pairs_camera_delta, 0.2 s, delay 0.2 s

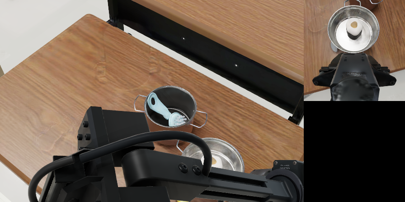R 138 143 564, -32 20 92, 78 -49 38, 36. Camera 610, 0 -61 -79

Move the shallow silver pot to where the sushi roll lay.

position x=+40 y=-5 z=+23 rotation rx=+0.5 ry=+4.8 rz=+6.7 grip=-36
